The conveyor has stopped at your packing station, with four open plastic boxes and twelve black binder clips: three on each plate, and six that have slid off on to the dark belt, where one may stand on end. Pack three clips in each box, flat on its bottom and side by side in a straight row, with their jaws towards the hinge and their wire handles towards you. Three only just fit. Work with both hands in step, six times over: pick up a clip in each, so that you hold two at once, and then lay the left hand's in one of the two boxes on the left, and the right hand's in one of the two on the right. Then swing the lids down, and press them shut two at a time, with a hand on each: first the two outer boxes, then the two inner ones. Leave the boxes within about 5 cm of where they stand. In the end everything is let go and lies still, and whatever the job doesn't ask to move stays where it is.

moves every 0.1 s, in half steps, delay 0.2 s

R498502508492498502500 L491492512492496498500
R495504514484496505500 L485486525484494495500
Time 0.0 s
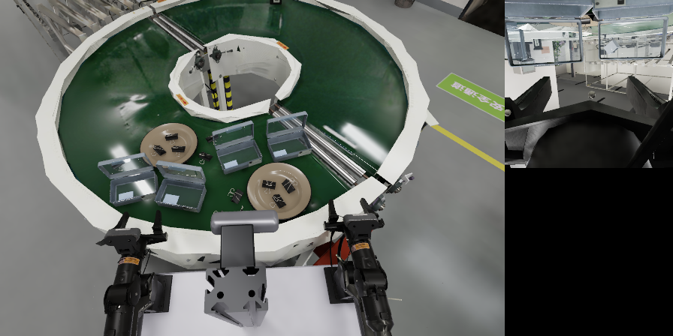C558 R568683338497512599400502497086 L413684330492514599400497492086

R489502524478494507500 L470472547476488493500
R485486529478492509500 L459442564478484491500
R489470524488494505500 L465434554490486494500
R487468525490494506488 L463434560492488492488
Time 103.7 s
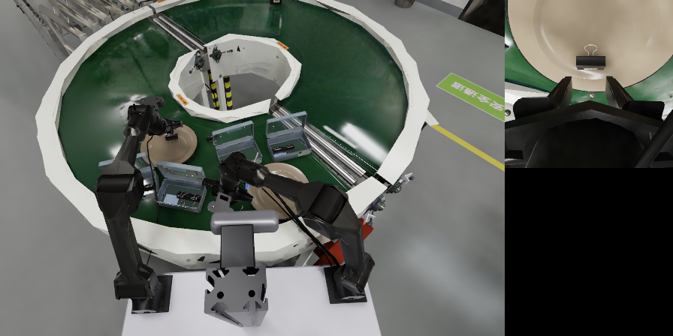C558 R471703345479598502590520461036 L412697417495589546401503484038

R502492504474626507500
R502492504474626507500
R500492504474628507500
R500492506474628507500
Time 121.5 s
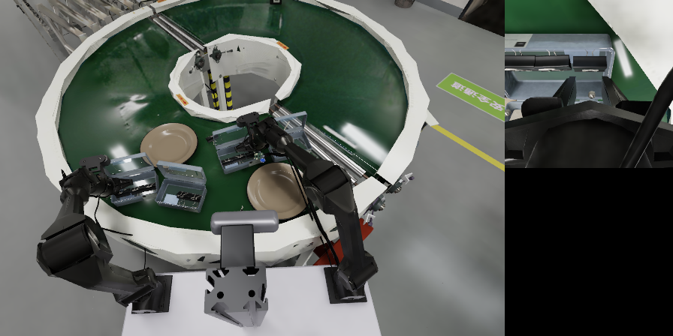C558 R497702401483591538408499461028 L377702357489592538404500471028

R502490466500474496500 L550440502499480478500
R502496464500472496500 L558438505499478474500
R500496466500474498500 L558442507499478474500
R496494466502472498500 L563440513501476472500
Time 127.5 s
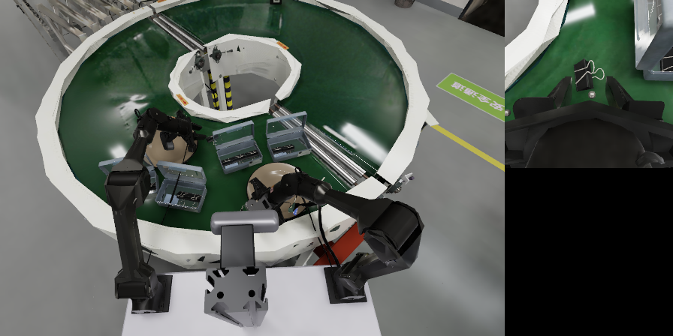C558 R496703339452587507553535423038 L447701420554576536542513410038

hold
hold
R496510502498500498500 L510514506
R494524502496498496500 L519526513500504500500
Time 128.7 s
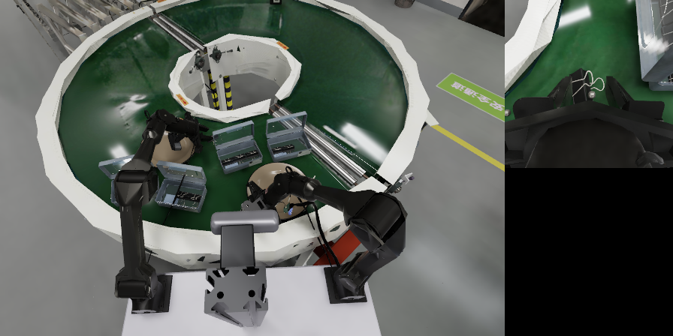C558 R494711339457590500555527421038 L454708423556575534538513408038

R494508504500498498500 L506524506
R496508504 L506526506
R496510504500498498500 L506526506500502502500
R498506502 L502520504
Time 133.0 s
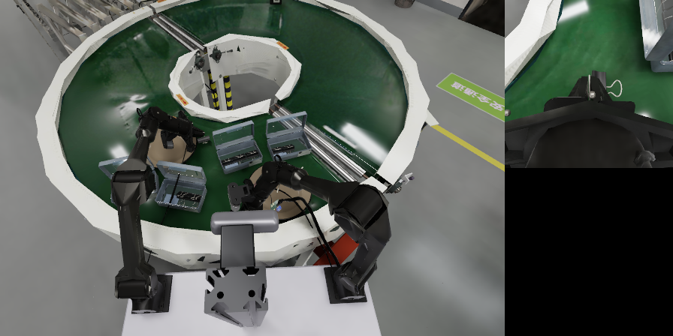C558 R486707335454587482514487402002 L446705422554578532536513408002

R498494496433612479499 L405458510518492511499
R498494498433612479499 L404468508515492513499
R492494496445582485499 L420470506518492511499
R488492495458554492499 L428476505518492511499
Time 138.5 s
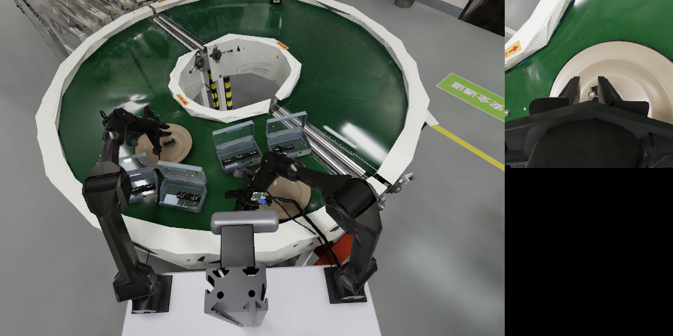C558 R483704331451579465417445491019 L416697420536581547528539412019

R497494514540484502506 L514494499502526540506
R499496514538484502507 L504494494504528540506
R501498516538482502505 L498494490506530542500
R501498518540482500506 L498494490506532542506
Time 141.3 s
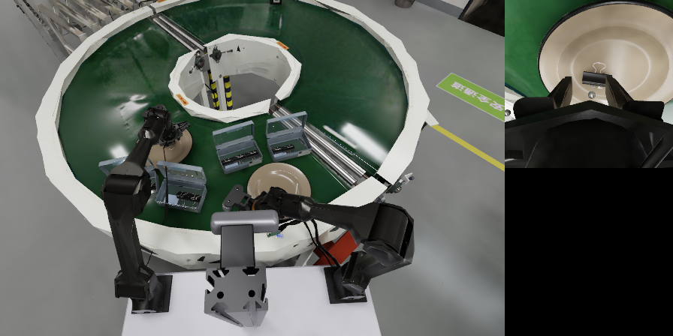C558 R488704330461590518449495414037 L417702410485592536417508445038

R479482523516498511500 L473486511507504516500
R483486517510498508500 L473484513507504514500
R488492509506500506500 L473484513507502514500
R492494506 L475484513507502514500
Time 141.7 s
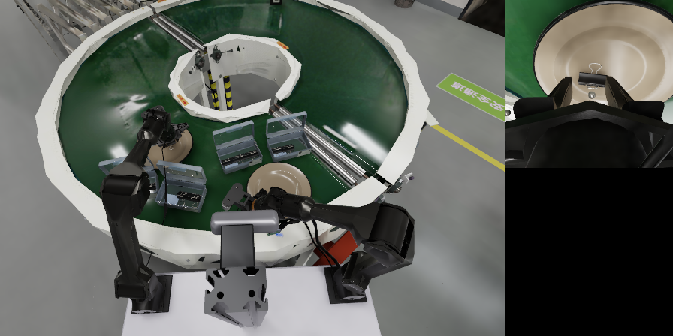C558 R486703333458588523451499413037 L416703409484592536416507446038

R496496502 L479486511505502512500
L484490507504500508500
L490494504
L496496504
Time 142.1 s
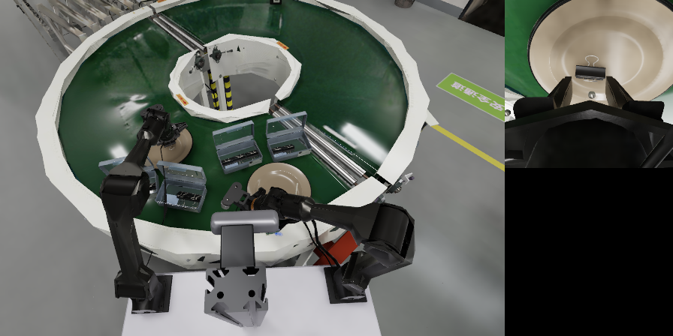C558 R485702334456587524451499413037 L414701410480590538415504447038

L498496502
hold
hold
hold
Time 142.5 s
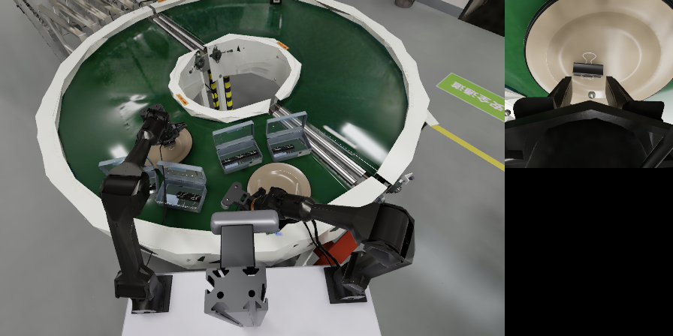C558 R485702334456587524451499413037 L413701411479590538415503447038

R498498498504494496500 L477494511498506502500
R496494496506486492500 L453490522496510502500
R496490496511480488500 L427496517492514504500
R496488494513476485500 L416512502488516503500
R496490494511478484500 L430520495488516501500
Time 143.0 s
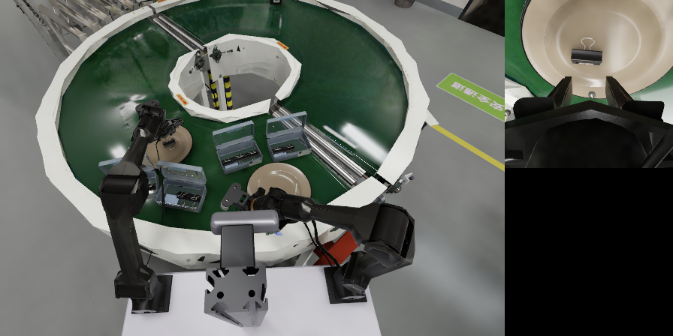C558 R485701334457587525453502412037 L408698414479589541414503449038

R498492496511478484500 L434522495490516500500
R498496496509480484500 L430524497490518500500
R500498496509480484500 L434526497490518500500
R500502498519460481500 L432528495492518500500
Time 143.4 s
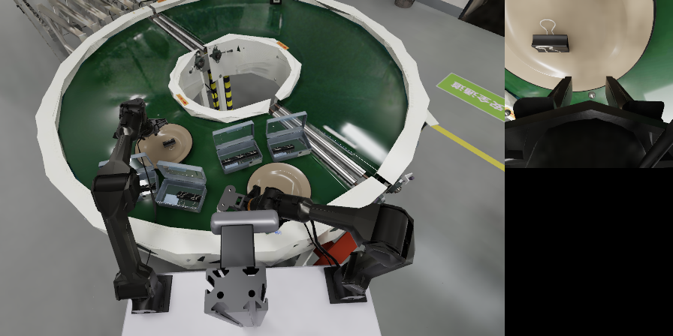C558 R484698333459587525464510407037 L394698414480590539411500455038

R502504498529438475500 L428528495492516500500
R502506500533428473500 L432524497492516498500
R502506500537420472500 L432522497494518498500
R502506500539414470500 L432522495494518498500
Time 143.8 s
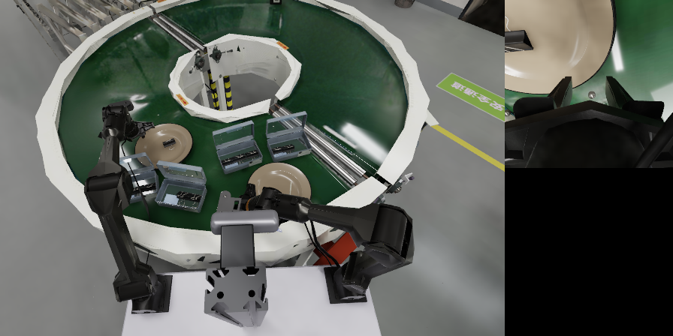C558 R483698332460588525488522403037 L380701414481591537407496463038

R502506500535424472500 L446520496494516498500
R502506498539414470500 L454530494496518496500
R502508498546402466500 L462538490496520494500
R500510498538418468500 L484546493498516492500
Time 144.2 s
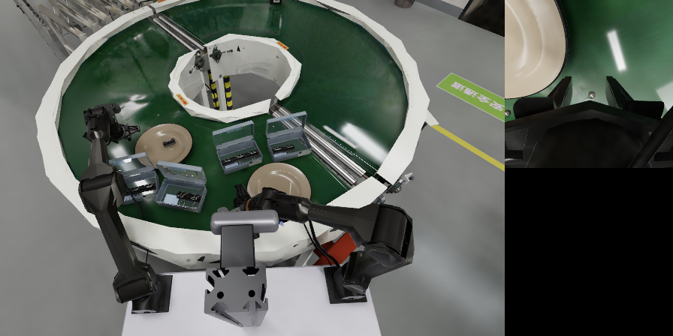C558 R483698332460588525534540415037 L367704413482592536405494469038

R498512496527444473500 L502550500500510494500
R498514494521464477500 L518546507502506494500
R498514492519468477500 L530542511502504494500
R498514492521466475500 L542528512502504494500
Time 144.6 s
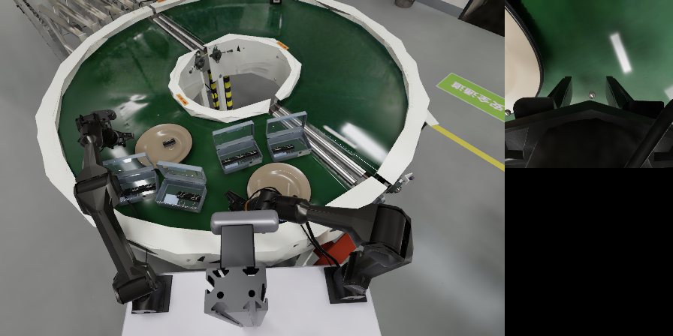C558 R482698332461588526570547445037 L361711411485593535403494476038

R498512494521466473500 L551518512502504492500
R500510494523464471500 L555508513502502492500
R500508496523466469500 L555498513504500494500
R502508496523466469500 L549494512504500494500
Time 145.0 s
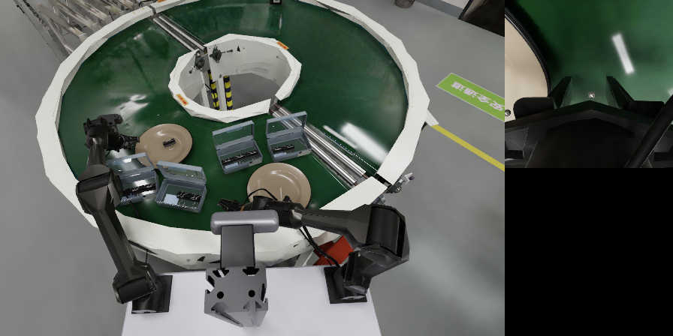C558 R480699330465589530582544465037 L365716411486593534403494477038

R502510498523466469500 L546494510504500494500
R504510498523466469500 L544496510502500494500
R506510498525466469500 L542498510502502492500
R506510498525466469500 L538500508502502492500
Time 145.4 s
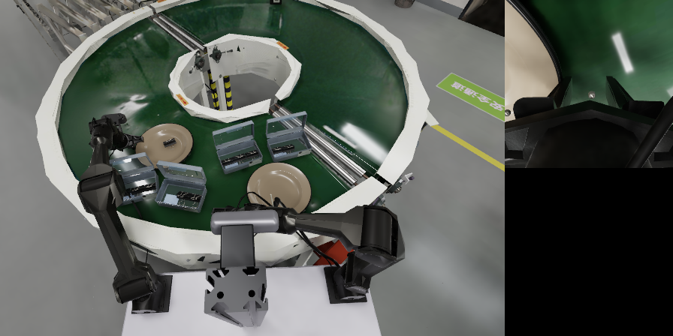C558 R479699329469589534592537487037 L368715412485592535403493476038

R506510500525466469500 L538502508502502492500
R506510500526466467500 L538502508502502492500
R508510500528468467500 L538502508502502492500
R510510502525472469500 L534504506500502492500
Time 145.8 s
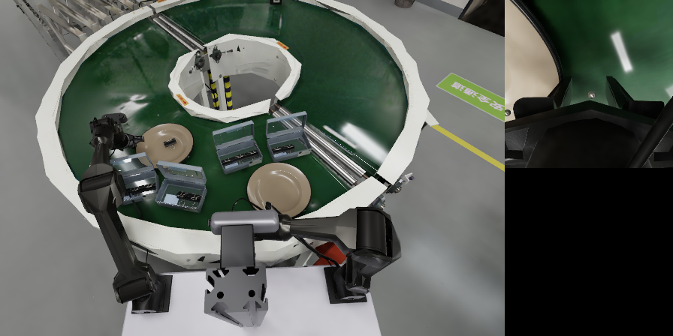C558 R477700327472588538596527509037 L368715412484592536403493476038

R512510505523474473500 L526506503500502492500
R516508509517484479500 L516506501
R517506513513492483500 L510506498
R521508515509498484500 L504506498
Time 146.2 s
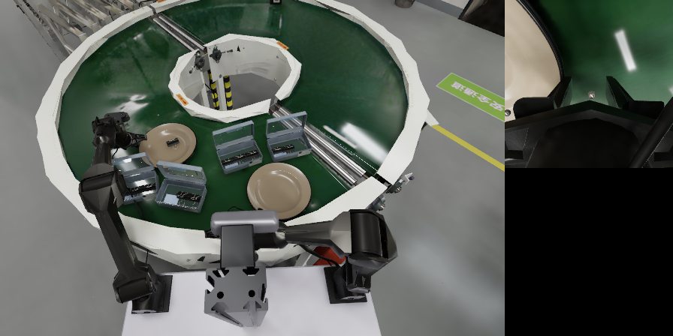C558 R475701324473586542595517527037 L372714413487592537403496477038

R521508515509498484500 L502506496
R521506513509500486500 L500506496
R521506513509500486500 L500504498
R519506513507500488500
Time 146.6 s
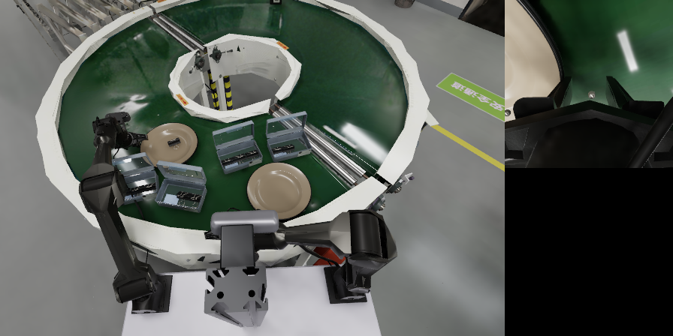C558 R475701324473586543594515529037 L373715413488592537403497477038

R514506509504500492500
R508504504
R504502500
hold
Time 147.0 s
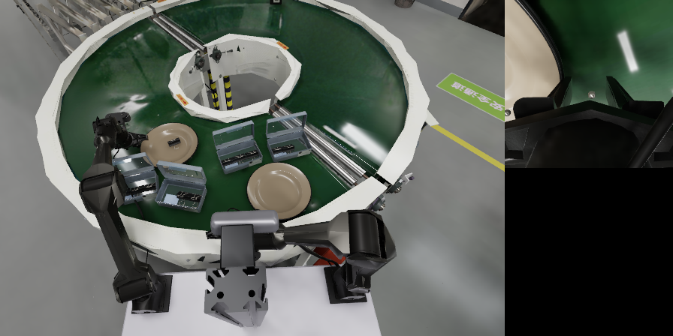C558 R477701326476586546595510530037 L373715413488592537403497477038

hold
hold
hold
R500514508498502496500 L492484500
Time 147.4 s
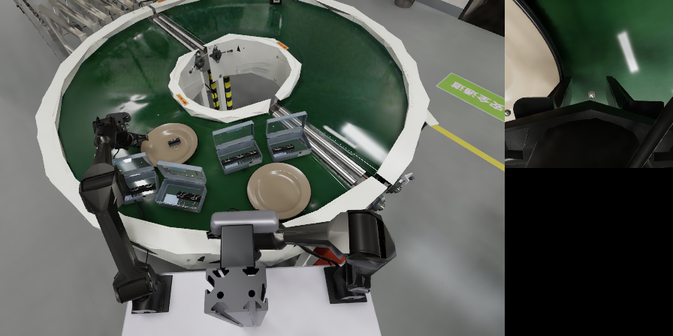C558 R477701326477586546595509530037 L373715413488592537403497477038

R497528516498504492500 L488470499
R495536520496506492500 L496450500
R493532524496508494500 L504434502504498500500
R491524522498508496500 L530444507508492500500
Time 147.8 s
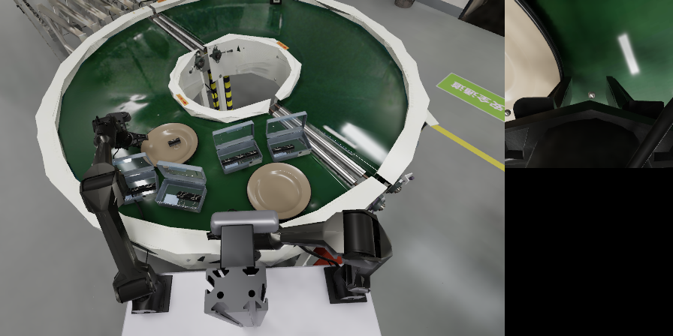C558 R477705327480587546595506530037 L374714413489593535403497478038

R489518518498506498500 L552456510510486500500
R491510514 L540466510510486502500
R493504514498504500500 L540468508510486504500
R493502512 L540464508510484504500
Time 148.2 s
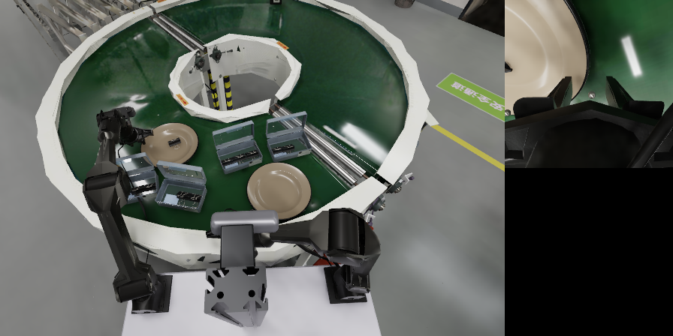C558 R477710329486588545596502528037 L383709414491593535403500477038

R494502510 L538462508512482505500
R496498508 L546458508512484505500
R494496506 L550456508512484505500
R494494504 L544456508512484505500
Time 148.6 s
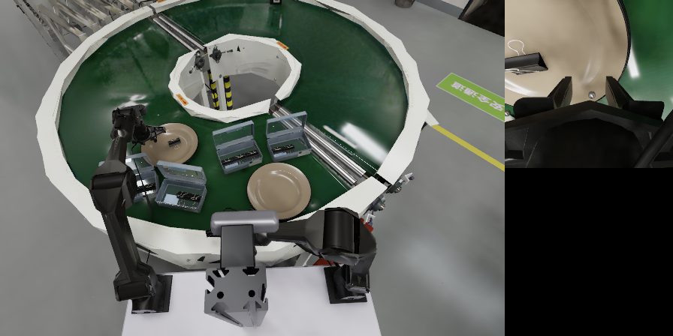C558 R477712331487588545596500527037 L394707414490593535404501471038

R494492504 L544462506512484505500
R494492504 L536470504510484504500
R494492504 L528474503508484504500
R494492504 L516476505508486504500
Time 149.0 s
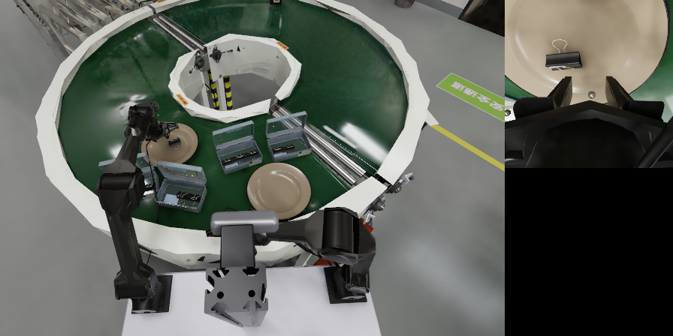C558 R477712331488588545596500527037 L407703415488592537406502466038

R494494502 L506478502508488504500
R496496500 L498480502508490506500
L492482502508492506500
L488484501510492506500
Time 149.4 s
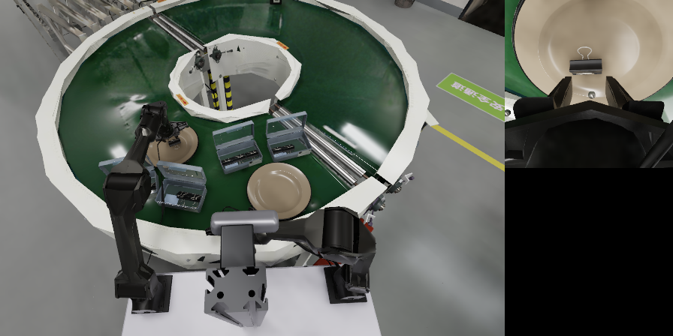C558 R476712331487588545597501526037 L415703414488592537408503462038

L488484503510494506500
L486482507510494506500
L488480509510494506500
L486482509510494506500
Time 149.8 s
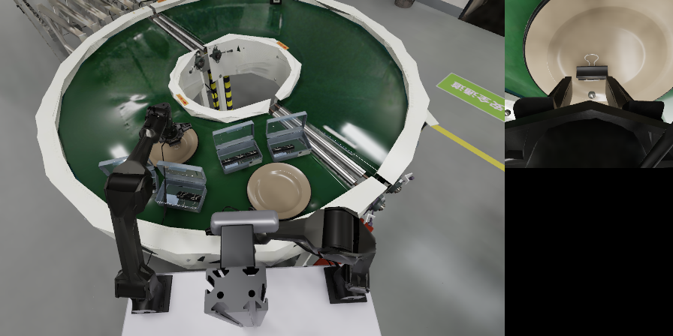C558 R476712331487588545597501526037 L419703413487592537409503460038

L480482509510494508500
L474480509510496508500
L469480511510496508500
L469480511510496506500
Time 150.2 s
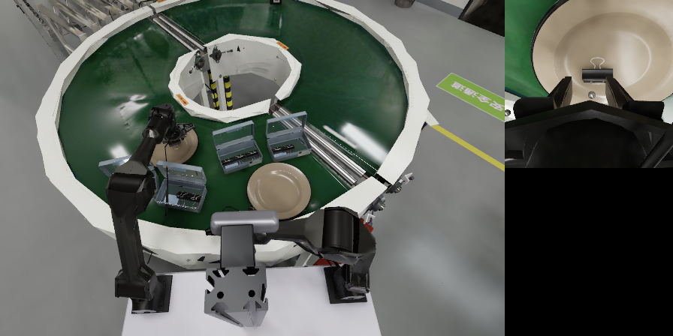C558 R476712331487588545597501526037 L421703413486592537409503459038

L469480511510496506500
L469480511508496506500
L474482509506496506500
L482488507504498504500
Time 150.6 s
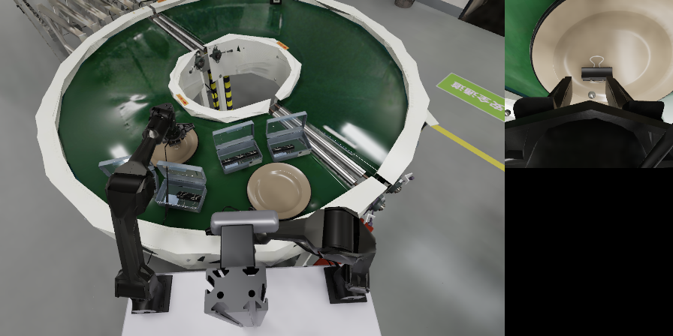C558 R476712331487588545597501526037 L420703413485591539409503459038

L488492505
L494494504
L498494504
hold
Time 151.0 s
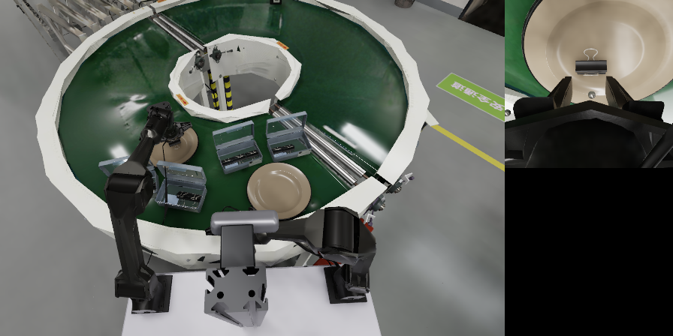C558 R476712331487588545597502526037 L418701414483590540409502458038

hold
hold
hold
hold
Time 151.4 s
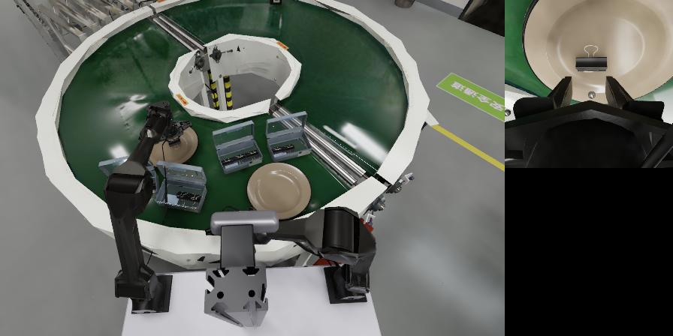C558 R476712331487588545597502526037 L418701414483590541409502458038

R500500500500502500463
R500500500500502500463
R500500498500502500478
R500500498500502500482
R500500498500500500482
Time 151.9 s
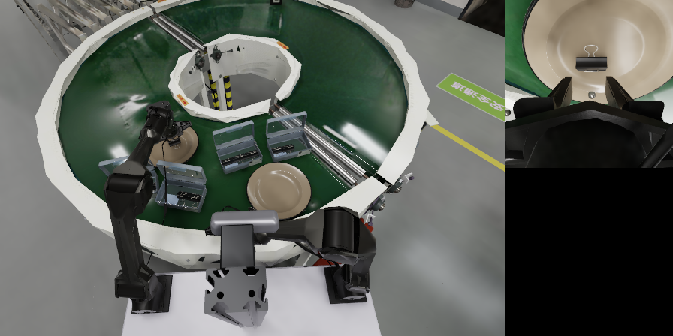C558 R476711331486588545597502526020 L418701414483590541409502458038

R502500498500500498482
R498486510498504500490
R493470520496508500490
R493464530488514501490
R495468532484518501490
R495476530476520501490
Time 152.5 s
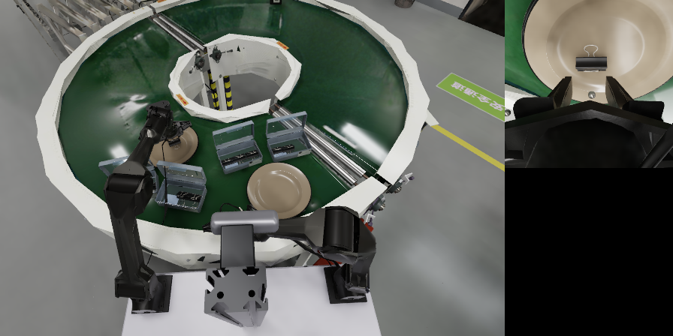C558 R474708333486589544597504522020 L418700414483590541409502458038

R495482526472522503490
R493486522466522506490
R491488520463522510490
R489492518461522514490
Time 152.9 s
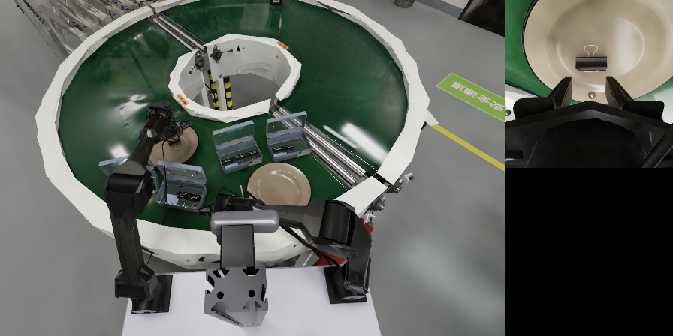C558 R472702338488593535599509509020 L418700414483590541409502458038

R487494513459524516490
R487496511459524520490
R487496511459524522490
R488498509461526522490
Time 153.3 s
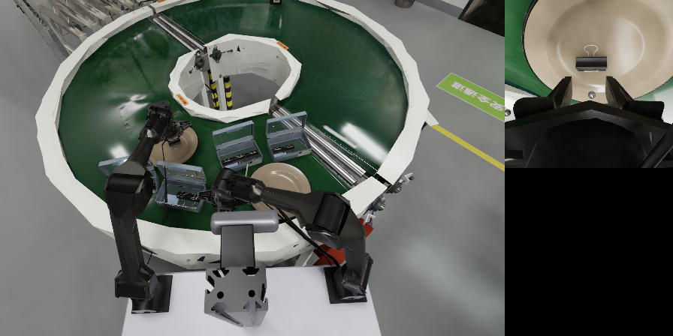C558 R471701343486597517598516492020 L418701414483590541409502458038

R486498509461526524490
R486498505461528524490
R484498505459528524490
R484496503459530526490
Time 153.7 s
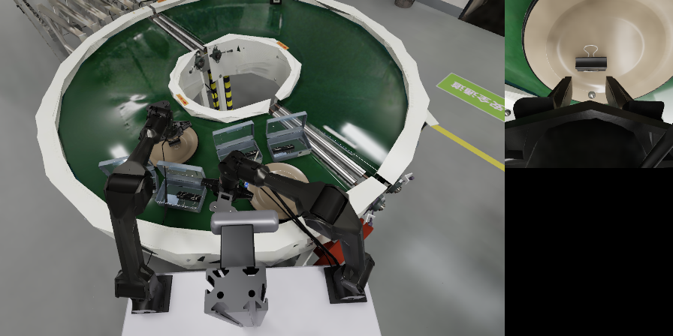C558 R471701347477597500593522471020 L418701414483590541409502458038

R482494501459530526490
R482492497459530526490
R482492493459530526490
R484492491457532526490
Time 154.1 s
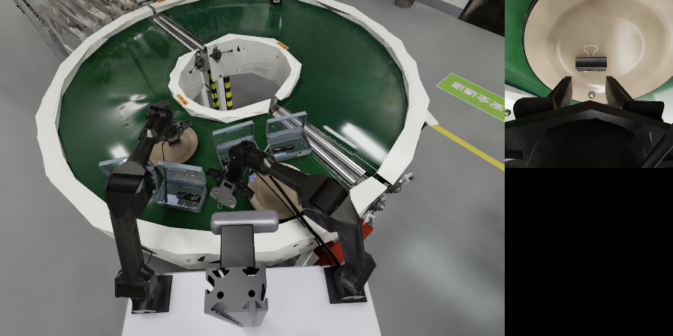C558 R471702350466593488584525452020 L418701414483590541409502458038

R484494489455534526490
R486494491455536526490
R488492491453536524490
R490492492453538524490
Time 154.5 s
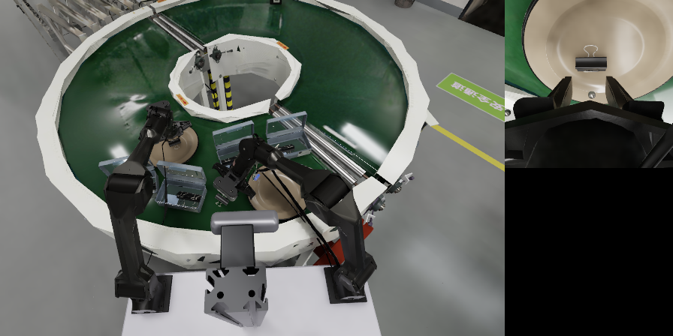C558 R471703351456587479575522437020 L418701414483590541409502458038

R492492492453538524490
R494490490453540524490
R494488492453542524490
R494486490453542524490
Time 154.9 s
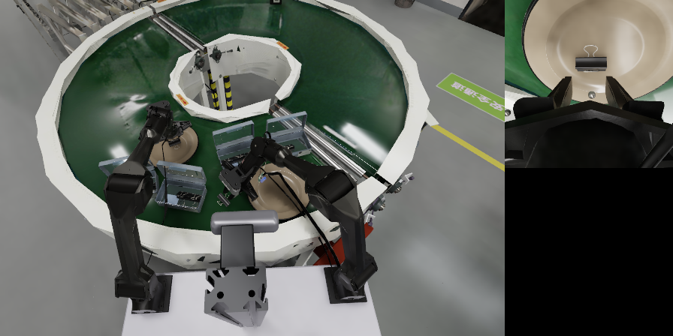C558 R473705351446579472561514422020 L418701414483590541409502458038

R494482490455542524490
R494478490457540524490
R494476490459538524490
R492478492463536524490
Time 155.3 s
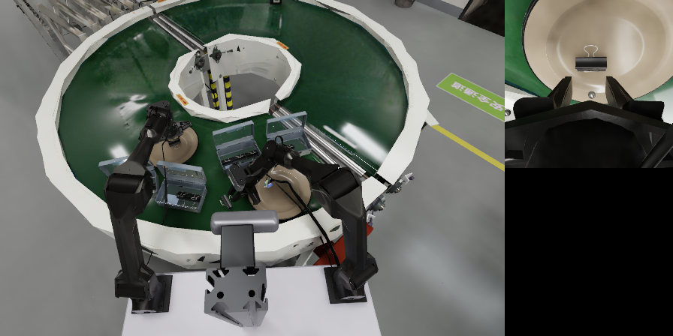C558 R476708351436570469544500410020 L418701414483590541409502458038

R492480492465532522490
R490484494471526521490
R488486493477522521490
R486486493479518519490
